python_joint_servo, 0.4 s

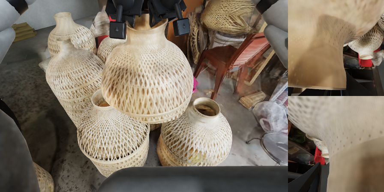R joints -68 19 -26 -84 -58 -79 -64, 592 11 952, 50 28 -82, -47 88 0, 46. L joints -68 43 -32 -97 -45 -65 -68, 581 103 951, 56 -12 -82, 21 98 0, 11. Torso joints 400. Base. Camera 63 61 1127, 70 0 -71, -1 -100 0
right.servo_j([-1.195, 0.333, -0.458, -1.473, -1.012, -1.376, -1.115])
right.gripper.move(0.046)
left.servo_j([-1.189, 0.742, -0.551, -1.701, -0.786, -1.139, -1.193])
left.gripper.move(0.011)
torso.move(0.400)
base.move(0.000, 0.000, 0.000)

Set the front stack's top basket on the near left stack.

right.servo_j([-1.326, 0.393, -0.501, -1.428, -0.856, -1.374, -1.131])
left.servo_j([-1.189, 0.742, -0.551, -1.699, -0.786, -1.139, -1.193])
left.gripper.move(0.000)
